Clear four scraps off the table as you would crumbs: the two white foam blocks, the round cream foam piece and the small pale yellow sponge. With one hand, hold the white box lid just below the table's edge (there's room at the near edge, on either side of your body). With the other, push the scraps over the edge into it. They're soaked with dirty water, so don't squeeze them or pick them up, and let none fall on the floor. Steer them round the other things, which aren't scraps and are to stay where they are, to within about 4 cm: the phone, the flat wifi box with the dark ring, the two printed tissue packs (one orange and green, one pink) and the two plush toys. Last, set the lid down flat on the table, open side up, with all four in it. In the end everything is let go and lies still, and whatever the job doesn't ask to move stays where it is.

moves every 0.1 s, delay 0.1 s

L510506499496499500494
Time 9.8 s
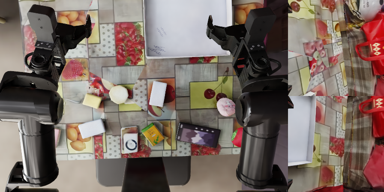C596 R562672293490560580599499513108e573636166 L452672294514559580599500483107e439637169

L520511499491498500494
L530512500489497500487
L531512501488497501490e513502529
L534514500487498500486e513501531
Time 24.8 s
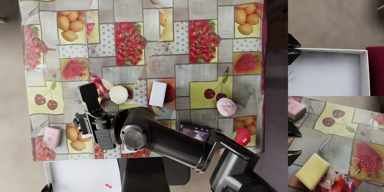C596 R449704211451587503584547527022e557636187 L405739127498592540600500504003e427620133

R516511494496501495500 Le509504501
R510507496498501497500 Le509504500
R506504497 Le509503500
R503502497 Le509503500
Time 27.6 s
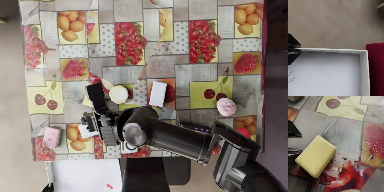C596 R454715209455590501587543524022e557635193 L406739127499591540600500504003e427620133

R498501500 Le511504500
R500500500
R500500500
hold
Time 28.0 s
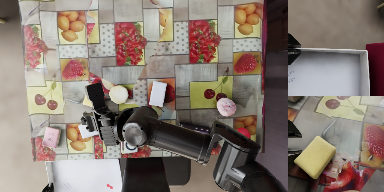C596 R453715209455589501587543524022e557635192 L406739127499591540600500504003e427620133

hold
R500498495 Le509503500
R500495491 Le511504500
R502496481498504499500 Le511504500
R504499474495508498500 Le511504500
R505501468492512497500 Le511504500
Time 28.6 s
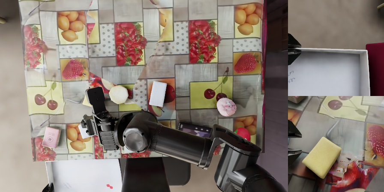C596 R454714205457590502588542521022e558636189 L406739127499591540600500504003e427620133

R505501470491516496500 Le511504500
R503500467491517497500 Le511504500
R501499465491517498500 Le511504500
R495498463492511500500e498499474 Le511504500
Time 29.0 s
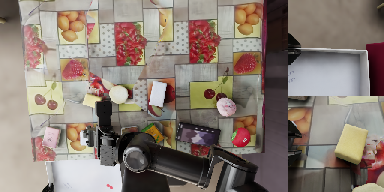C596 R457715194462593501592538496022e559637177 L406739127499591540600500504003e427620133

R491498463494505502500e497499482 Le511504500
R489497465491501504500 Le511504500
R489497464486500505500 Le511504500
R488497474485501504500 Le511504500
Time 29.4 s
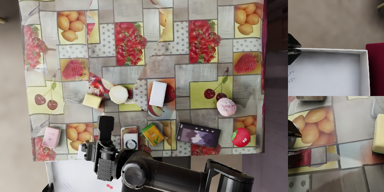C596 R454714179459591492591539485022e558637169 L406739127499591540600500504003e427620133

R488498481487501504500 Le511504500
R489497480488501504500 Le511504500
R493497475488500503500 Le511504500
R495489485493500501500 Le511504500
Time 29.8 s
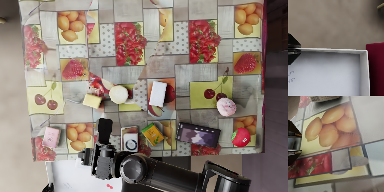C596 R450714169455586476589540477022e556637168 L406739127499591540600500504003e427620133

R497481497 Le511504500
R499473512e510502508 Le511504500
R504471522e513502514 Le511504500
R503483519 Le511504500
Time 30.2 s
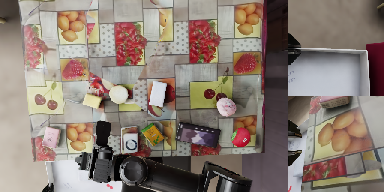C596 R450704171456585472589539476022e557637169 L406739127499591540600500504003e427620133

R500493508 Le511504500
Le511504500
Le511504500
Le511504500
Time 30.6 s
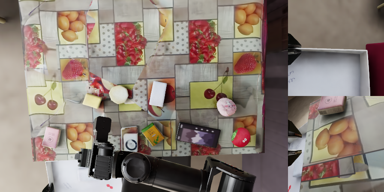C596 R450703173455585473589539476022e559637171 L406739127499591540600500504003e427620133

Le511504500
Le511504500
Le511504500
Le511504500
Le511504500
R501500512502501500500 Le509503500
R503501524504501500500 Le511504500
R504501534507501499500 Le511504500
R505501538508501499500 Le511504500
R504500538508501499500 Le511504500
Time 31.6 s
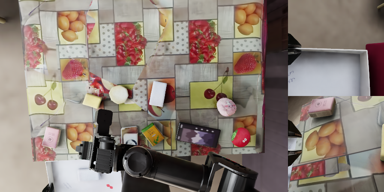C596 R452703183455587479589541478022e559637175 L406739127499591540600500504003e427620133

R505501539509501499500 Le511504500
R505500539509501499500 Le511504500
R505500539508501500500e505499522 Le511504500
R504499539508501500500e504498523 Le511504500
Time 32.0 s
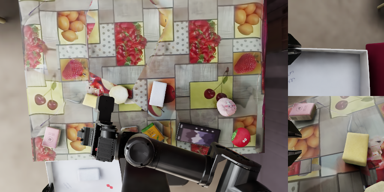C596 R453703196456589489589542480022e560637180 L406739127499591540600500504003e427620133

R505500538509501499500 Le511504500
R504500537508501499500 Le511504500
R505501537508501499500 Le511504500
R505501540508502499500 Le511504500
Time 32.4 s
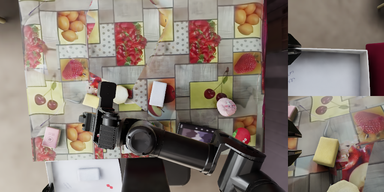C596 R455703211456590499589543484022e561637187 L406739127499591540600500504003e427620133

R505501536508501499500 Le511504500
R503500524505501499500 Le511504500
R502500520504501500500 Le511504500
R502501520504501500500e501496515 Le511504500
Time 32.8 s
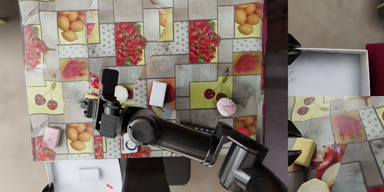C596 R457704223458590507589543486022e561636192 L406739127499591540600500504003e427620133

R502501521505500499500e501496517 Le511504500
R502501517504499499500 Le511504500
R501501509 Le511504500
R500501507502500500500 Le511504500
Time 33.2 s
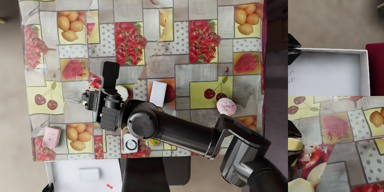C596 R458704230458590512589543488022e561635197 L406739127499591540600500504003e427620133

R500501508 Le511504500
R500500509502501500500 Le511504500
R499499509502501500500 Le511504500
R499500509502500500500e501497511 Le511504500
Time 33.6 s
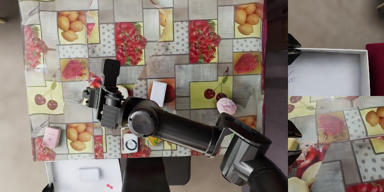C596 R458705232459590514590543488022e562634198 L406739127499591540600500504003e427620133

R500500510503500500500e501496512 Le511504500
R501500507 Le511504500
R500501502 Le511504500
Le511504500
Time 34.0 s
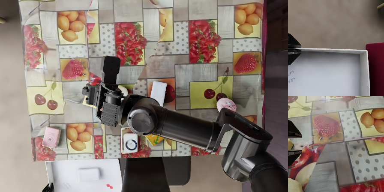C596 R458705235459590516590543489022e562633200 L406739127499591540600500504003e427620133

Le511504500
Le511504500
Le511504500
R499509501 Le509503500
R499518501 Le511504500
R500522498 Le511504500
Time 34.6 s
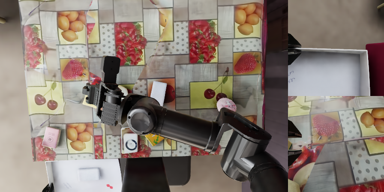C596 R458708235458589517589544489022e560633200 L406739127499591540600500504003e427620133

R499521495 Le511504500
R497513487 Le511504500
R496506480 Le511504500
R492501471496500502500 Le511504500
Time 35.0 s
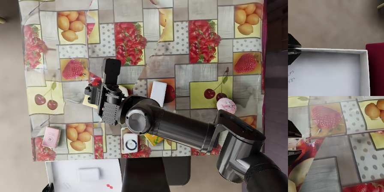C596 R458714233459590517590543489022e558634199 L406739127499591540600500504003e427620133

R491500466494500503500 Le511504500
R491501464494499503500 Le511504500
R491502463493499503500 Le511504500
R491501463493500504500 Le511504500
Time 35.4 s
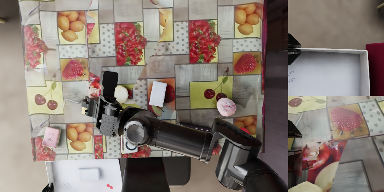C596 R454714221456589511588545487022e558635194 L406739127499591540600500504003e427620133

R491499463493500504500 Le511504500
R491499462493499504500 Le511504500
R492500463494499505500 Le511504500
R491500463496500505500 Le511504500
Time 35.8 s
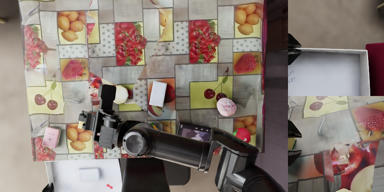C596 R450713207450587503585550483022e558636188 L406739127499591540600500504003e427620133

R491501463498500505500 Le511504500
R489500462500497506500 Le511504500
R489500463502495507500 Le511504500
R491501465506491506500 Le511504500
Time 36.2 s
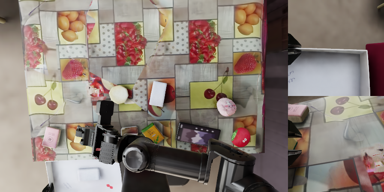C596 R445712192441581501580558486022e558637182 L406739127499591540600500504003e427620133

R492503465509487505500 Le511504500
R492502464507485505500 Le511504500
R492500464505484505500 Le511504500
R494499467497489505500 Le511504500
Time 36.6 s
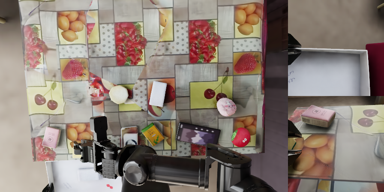C596 R442713178435576497575565508022e558637180 L406739127499591540600500504003e427620133

R497499468489494504500 Le511504500
R496499474489498503500 Le511504500
R493498480491500502500e494500488 Le511504500
R495490488495500501500 Le511504500
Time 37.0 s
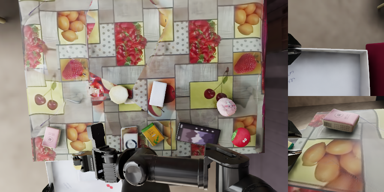C596 R440713168432572484572569504022e558637180 L406739127499591540600500504003e427620133

R498482497 Le511504500
R500475512 Le511504500
R500472522 Le511504500
R500483520 Le511504500
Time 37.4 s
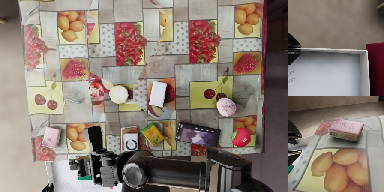C596 R439703170432571482572569502022e559637179 L406739127499591540600500504003e427620133

R500495509 Le511504500
R502501500 Le511504500
Le511504500
Le511504500
R508501510500502497500 Le509503500
R515501521501504494500 Le511504500
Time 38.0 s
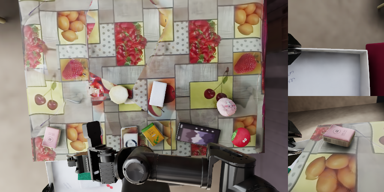C596 R440702172432571482572569501022e561637181 L406739127499591540600500504003e427620133

R518500530502506494500 Le511504500
R519499532502506494500 Le511504500
R520500532502506493500 Le511504500
R520500533502506493500 Le511504500
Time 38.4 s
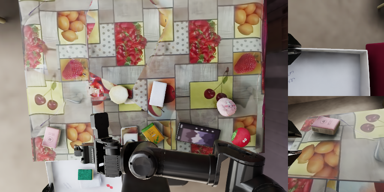C596 R447702183438578489579562498022e565637182 L406739127499591540600500504003e427620133

R520499532503507494500 Le511504500
R520499533503507493500 Le511504500
R520500531502506493500 Le511504500
R519499533502506494500 Le511504500
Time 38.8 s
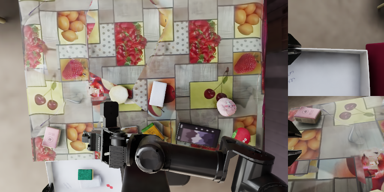C596 R456702197447585497585552492022e569637184 L406739127499591540600500504003e427620133

R520500533503506493500 Le511504500
R520499533503506493500 Le511504500
R520499532503506493500 Le511504500
R520500533502507493500 Le511504500
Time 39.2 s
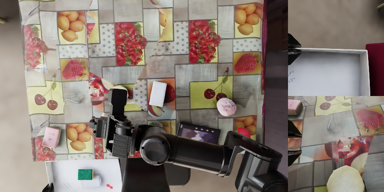C596 R464703208455589503589545487022e571636187 L406739127499591540600500504003e427620133

R520500532502507493500 Le511504500
R520499532503506493500 Le511504500
R520499532503506493500 Le511504500
R520499533503506493500 Le511504500
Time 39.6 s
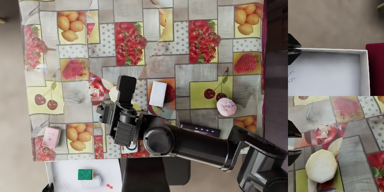C596 R472703220466593509591535480022e573635190 L406739127499591540600500504003e427620133

R521501533503506493500 Le511504500
R520504531503506494500 Le511504500
R513503520502504496500 Le511504500
R511504516501504496500 Le511504500
